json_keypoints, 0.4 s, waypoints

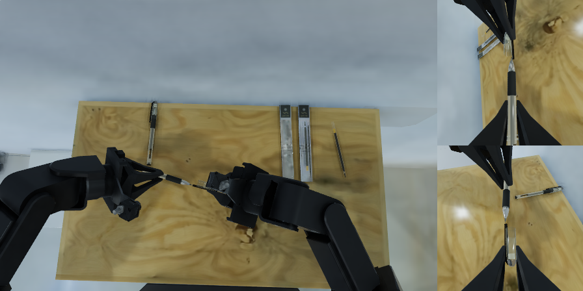R 441 22 112, 21 72 -66, 96 -27 2, 12. L 462 133 111, 19 -81 -56, -79 21 -58, 10. Camera 364 10 816, 22 1 -98, 2 -100 0
{"right": {"points": [415.6, -64.4, 191.5, 425.6, 26.4, 112.0, 456.7, 17.8, 112.6]}, "left": {"points": [439.2, 230.0, 178.5, 450.1, 136.4, 102.7, 473.7, 130.0, 119.8]}}

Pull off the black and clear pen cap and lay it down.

{"right": {"points": [457.5, -95.7, 141.5, 472.1, -5.8, 62.9, 491.3, -11.1, 62.8]}, "left": {"points": [439.0, 231.7, 178.2, 454.1, 137.8, 104.4, 469.9, 133.5, 115.8]}}
